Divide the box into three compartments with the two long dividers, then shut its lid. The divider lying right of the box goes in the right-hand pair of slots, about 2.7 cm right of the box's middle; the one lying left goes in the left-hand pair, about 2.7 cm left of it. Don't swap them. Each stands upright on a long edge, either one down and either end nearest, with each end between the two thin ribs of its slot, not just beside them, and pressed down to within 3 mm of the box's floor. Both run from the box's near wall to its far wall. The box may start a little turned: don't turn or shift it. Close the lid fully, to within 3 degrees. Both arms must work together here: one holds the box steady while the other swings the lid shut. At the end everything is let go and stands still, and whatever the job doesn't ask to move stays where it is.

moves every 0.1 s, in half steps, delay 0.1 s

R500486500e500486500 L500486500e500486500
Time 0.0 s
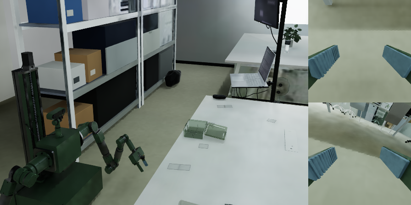C520 R401838621589533469479471407086e263855640 L483843803551584481467499406086e418855839 E500500

R500470500e501474502 L499472498e500472500
R502464499e494456506 L499468498e491464503
R502462499e496452506 L497466499e488460502
R500464500e497460503 L497466497e494462500
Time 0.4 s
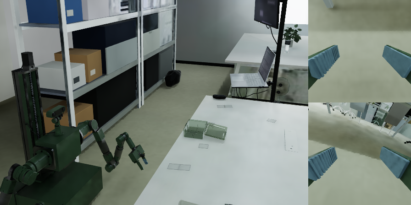C520 R401832621589532469479471407086e263851639 L483837803551584481466499406086e418851839 E500500

R500464500e501464502 L499466498e498464501
R502462499e503466501 L499466498e500464500
R503462501e503466501 L499464498e499464498
R503462501e501466502 L499464498e499464498
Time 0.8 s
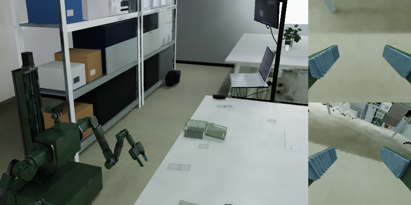C520 R401826621589533469479471407086e263844639 L483831803551584481466499406086e418845839 E500500

R500464500e501466502 L497466499e498466501
R500464500e501466502 L499466498e500466500
R502464499e503466501 L499466498e500464500
R502462499e503466501 L499466498e498464501
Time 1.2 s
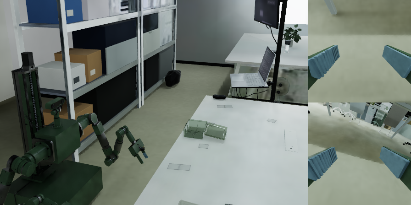C520 R401819621589533469479471407086e263836639 L483824803551584481467499406086e418837839 E500500

R500462500e501464502 L497466499e497464499
R500462500e501464502 L497464499e499464498
R502464499e503466501 L499464498e500464500
R502464499e503466501 L499466498e500464500
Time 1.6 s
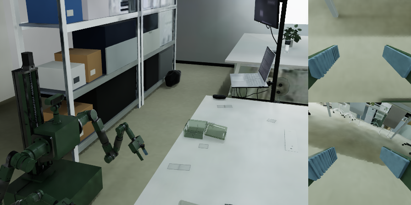C520 R401811621589533469479471407086e263829639 L483817803551584481467499406086e418830839 E500500

R501462502e503466501 L499466498e498466501
R500462500e503466501 L499466498e497464499
R502462499e503466501 L499466496e499464498
R502464499e503466501 L499466498e498464501
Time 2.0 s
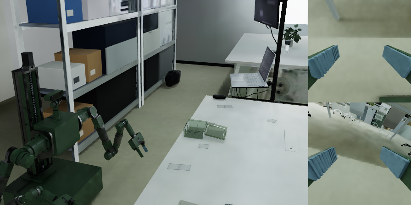C520 R401805621589533469479471407086e263822639 L483810803551584481467499406086e418823839 E500500

R502464499e501466502 L497464499e500464500
R500462500e501466504 L497464499e499464498
R501462502e501466502 L499466498e497464499
R503462501e503466501 L499466498e498464501
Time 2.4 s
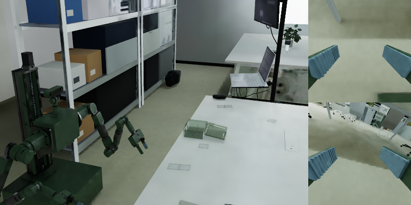C520 R401798621589533469479471407086e263815639 L483803803551584481467499406086e418816839 E500500

R502462499e503466501 L499466498e500464500
R500464500e501466502 L499466498e500466500
R500464500e501466502 L497466499e500466500
R502462499e503464501 L497464497e497464499
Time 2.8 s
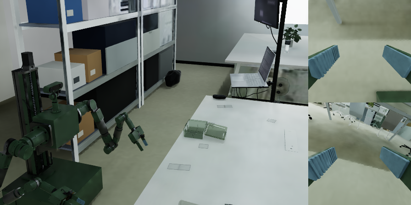C520 R401791621589533469479471407086e263808639 L483796803551584481467499406086e418809839 E500500

R502462499e503464501 L499466496e497464499
R502462499e503466501 L499466498e500464500
R500464500e503466501 L499466498e500464500
R501462502e501466502 L499464498e499464498
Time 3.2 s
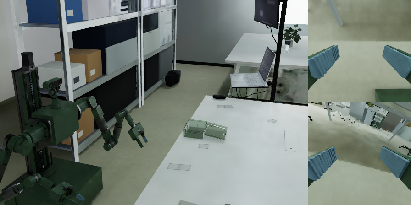C520 R401784621589533469479471407086e263801639 L483789803551584481467499406086e418802839 E500500

R502462499e503466501 L499464498e499464498
R502464499e501466502 L497466499e498464501
R500464500e501466502 L497466499e498466501
R500462500e501466502 L499466498e499464498
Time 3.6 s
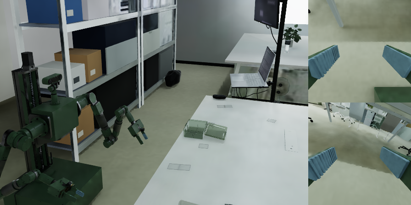C520 R401777621589533469479471407086e263794639 L483782803551584481467499406086e418795839 E500500

R502462499e503466501 L499466498e499464498
R502462499e503464501 L499466498e498464501
R501464502e501464502 L499464498e500464500
R500464500e501466502 L497464499e500464500
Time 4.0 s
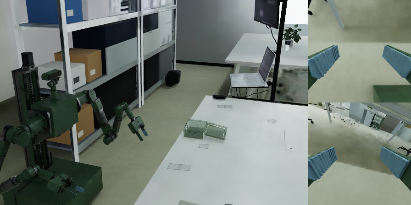C520 R401769621589533469479471407086e263787639 L483775803551584481467499406086e418788839 E500500

R502462499e503466501 L497466499e500466500
R502462499e503466501 L499466498e497464499
R501462502e501464502 L499464498e499464498
R500464500e501466502 L499466498e500464500
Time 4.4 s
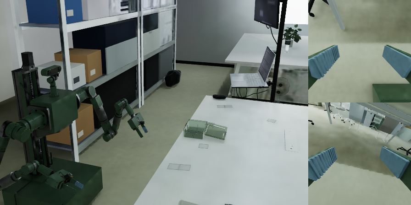C520 R401763621589533469479471407086e263781639 L483768803551584481467499406086e418781839 E500500

R502464499e503466501 L499466496e500466500
R502462499e503466501 L499466498e497464499
R502462499e503466501 L499466498e497464499
R500462500e501466502 L497466499e500464500
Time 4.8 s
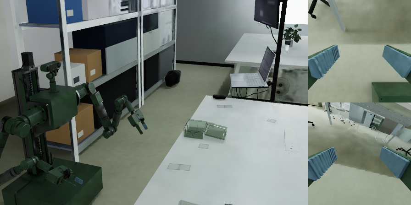C520 R401755621589533469479471407086e263773639 L483761803551584481467499406086e418774839 E500500

R501464502e501466502 L497464499e500464500
R503464501e501466502 L499464498e500464500
R502462499e503466501 L499466498e498464501
R500462500e501466502 L499466498e497466499
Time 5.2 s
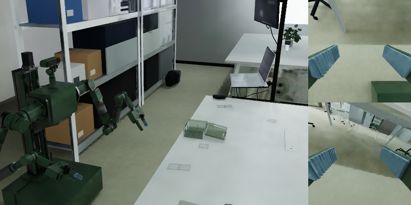C520 R401748621589533469479471407086e263766639 L483754803551584481467499406086e418767839 E500500

R500464500e501466502 L499466498e499466498
R502464499e503466501 L499466496e500464500
R502462499e503466501 L497466499e498464501
R500462500e501464502 L497464499e497464499
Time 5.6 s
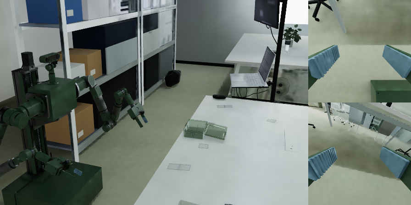C520 R401742621589533469479471407086e263759639 L483747803551584481467499406086e418760839 E500500

R501474502e501478502 L499476498e499476498
R503488501e503492501 L499492498e500490500
Re501498502 Le498498501
Re499498503 Le497500499
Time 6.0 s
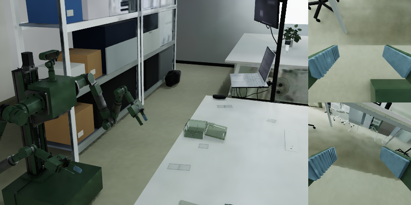C520 R401738621589533469479471407086e263755639 L483743803551584481467499406086e418756839 E500500

Re499498503 Le497498499
Re499498503 Le498498501
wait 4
R500486500e498484501 L500484500e500484500
R500472500e498470501 L500470500e500470500
R500464500e500464500 L500464500e500464500
R500464500e500464500 L500466500e500466500
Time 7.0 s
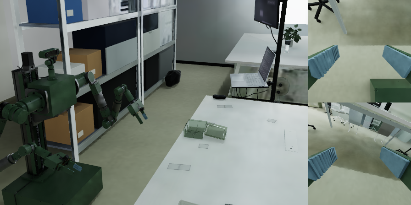C520 R401734621589533469479471407086e263752639 L483739803551584481467499406086e418752839 E500500

R499464498e499464498 L500466500e500466500
R500464500e498464501 L500464500e502464499
R500466500e498464501 L500464500e502464499
R500466500e498464501 L500464500e502464499
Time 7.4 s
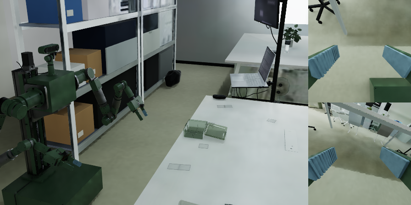C520 R401727621589533469479471407086e263745639 L483733803551584481467499406086e418746839 E500500

R500464500e500464500 L500464500e500464500
R500464500e500464500 L500464500e500464500
R500464500e500464500 L500464500e500464500
R500464500e500464500 L500464500e500464500
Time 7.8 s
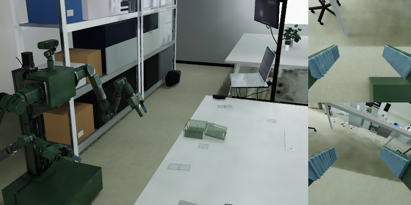C520 R401720621589533469479471407086e263738639 L483725803551584481467499406086e418738839 E500500

R500464500e500464500 L500464500e500464500
R500466500e500464500 L500464500e500466500
R500464500e500466500 L500466500e500466500
R500464500e500464500 L500466500e500466500
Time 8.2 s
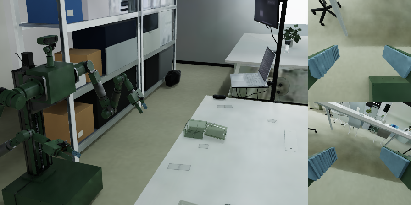C520 R401713621589533469479471407086e263731639 L483719803551584481467499406086e418731839 E500500

R500464500e500464500 L500464500e500464500
R500464500e498464501 L500464500e502464499
R500464500e500464500 L500464500e500464500
R500464500e500464500 L500464500e500464500
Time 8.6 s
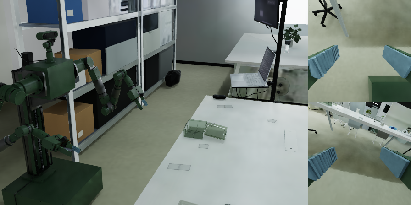C520 R401706621589533469479471407086e263724639 L483711803551584481467499406086e418725839 E500500

R500464500e500464500 L500464500e500464500
R500466500e500464500 L500464500e500464500
R500466500e500464500 L500464500e500464500
R500464500e500466500 L500464500e500464500
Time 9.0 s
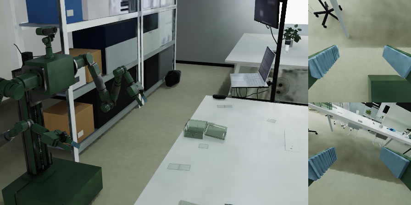C520 R401699621589533469479471407086e263717639 L483704803551584481467499406086e418718839 E500500

R500468500e500470500 L500470500e500470500
R500484500e500484500 L500486500e500484500
R500496500e500496500 L500496500e500496500
Re500500500 Le502500499
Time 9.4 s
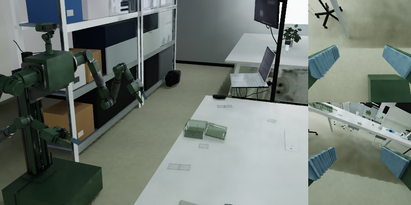C520 R401695621589533469479471407086e263713639 L483700803551584481467499406086e418713838 E500500

Re500500500 Le502500499
Re500500500 Le502500499
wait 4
R504498499503500503500 L496494489498500501500
R507496495505502507500 L495490479497500503500
R513490493506504511500 L487484458494500506500
R518490491509504514500 L482474438490500508500
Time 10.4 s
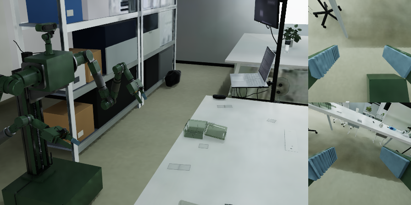C520 R402695620587538469479472406086e270714637 L482699800549585480467497406086e419712835 E500500

R525486487515506518500 L477466417486502509500e532474440
R531482485517508524500 L471458402485502512500e533468431
R534478483518508527500 L469456396485502512500
R538474482520508527500 L470456394483502512500
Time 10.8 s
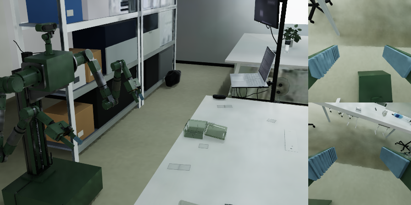C520 R406693617578555469478479405086e300719630 L477692781542586471467485407086e425707821 E500500

R538472482520508527500 L470456392483502512500
R538474482520508527500 L469456394485504512500e529460449
R536478483520508527500 L469454394485502512500e520460442
R536474483520508525500 L469454396483502512500
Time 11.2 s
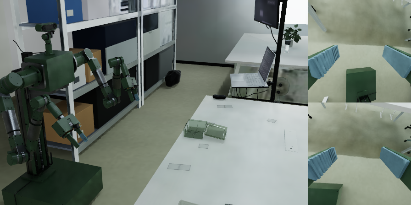C520 R413690613562575476475489404086e336712622 L470683758533586460469470410086e430699808 E500500

R531478485516508522500e583438464 L469458401483502512500
R528480488513506519500e561444463 L471462406487502511500e510466458
R521484488512504517500 L477466423488502508500e521470482
R517488490511504513500 L484474442492502507500
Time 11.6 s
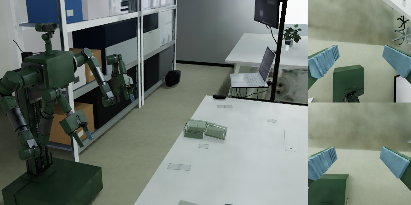C520 R420687611547587483471497404086e353700615 L463675737525583450471458414086e431693796 E500500

R511490490506502511500 L490482459494500506500
R509492495505502507500e503466461 L492486471e524484513
R504496494 L495492487e526490525
hold
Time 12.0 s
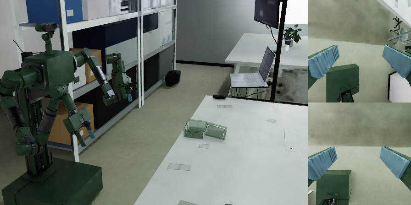C520 R422685609541590487469500405086e355692605 L461671729521582447472453416086e434689794 E500500

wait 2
B505500501
B510500501
B515501501
B518501500
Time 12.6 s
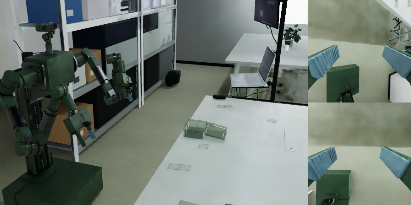C520 R423685609541590487469500405086e356692604 L462671729522582447472453416086e436689795 E500500

B519501500
B519502501
B519502501
B519502501
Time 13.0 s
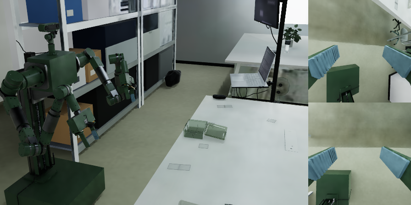C520 R428685607541590487469500405086e360692603 L467671727522582447472453416086e440689793 E500500

B519502501
B519502501
B519502501
B519502501
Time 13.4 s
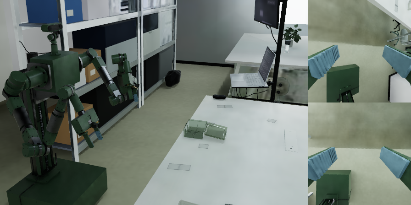C520 R433685606541590487469500405086e365692601 L472671726522582447472453416086e445689792 E500500

B520502501
B520502501
B520502501
B519501501
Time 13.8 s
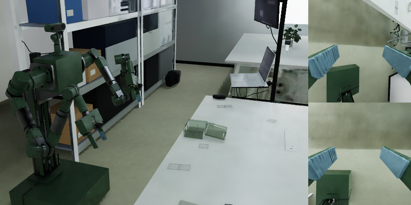C520 R438685605541590487470500405086e371692600 L477671725522582447472453416086e450689791 E500500

B519501500
B519501501
B519502501
B519502501
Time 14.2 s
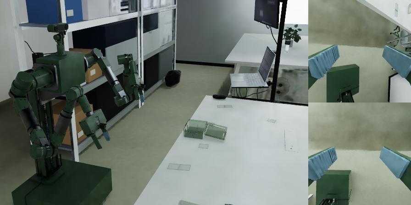C520 R443685603541590487470500405086e376692599 L482671724522582447472453416086e455689790 E500500

B519502501
B519502501
B520502501
B520502501
